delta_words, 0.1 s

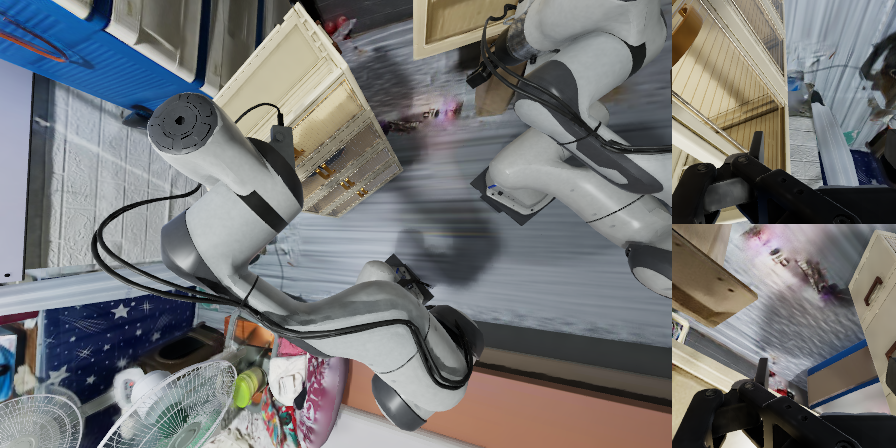R 113 689 431, -31 89 34, -72 1 -69, 88. L -396 455 98, -48 87 -4, 9 0 -100, 88. Camera 1372, -39 92 5, 92 39 0

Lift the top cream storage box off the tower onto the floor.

L right 7 up 31 away 40 ccw 11 tipright 1 close 1
